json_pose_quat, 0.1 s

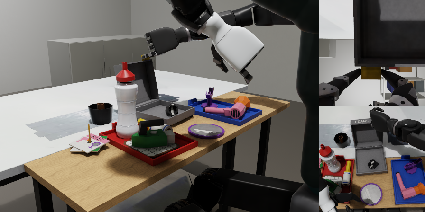R 648 -13 196, 89 9 -44, -10 99 -1, 27, tips 21 69 204, 17 117 202, 3 69 135, -20 76 137, -43 84 138. L 229 60 198, 24 -63 -74, -95 1 -32, 60, tips 4 74 186, 9 154 181, 20 97 133, 42 104 129, 65 111 125. Camera -164 746 349, 67 -68 -29, -72 -70 0
{"right": {"position": [0.648, -0.013, 0.196], "rotation": [0.528, -0.044, 0.848, 0.024], "gripper": 0.027, "thumb": [0.021, 0.069, 0.204], "index": [0.017, 0.117, 0.202], "middle": [0.003, 0.069, 0.135], "ring": [-0.020, 0.076, 0.137], "little": [-0.043, 0.084, 0.138]}, "left": {"position": [0.229, 0.060, 0.198], "rotation": [0.126, 0.615, -0.701, 0.339], "gripper": 0.060, "thumb": [0.004, 0.074, 0.186], "index": [0.009, 0.154, 0.181], "middle": [0.020, 0.097, 0.133], "ring": [0.042, 0.104, 0.129], "little": [0.065, 0.111, 0.125]}}

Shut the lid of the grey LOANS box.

{"right": {"position": [0.640, -0.014, 0.196], "rotation": [0.523, -0.044, 0.851, 0.024], "gripper": 0.020}, "left": {"gripper": 0.062, "thumb": [0.005, 0.075, 0.186]}}
